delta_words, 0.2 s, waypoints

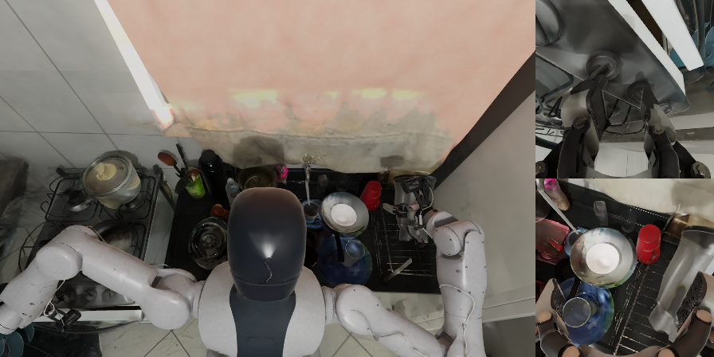R 447 891 457, -26 58 77, 94 -1 33, 121. L -782 1139 166, -19 95 25, -63 7 -77, 31. Camera 1280, -1 85 52, 100 1 0

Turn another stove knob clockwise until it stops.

L left 61 down 7 away 13 tipaway 7 ccw 28 tipright 8 open 1
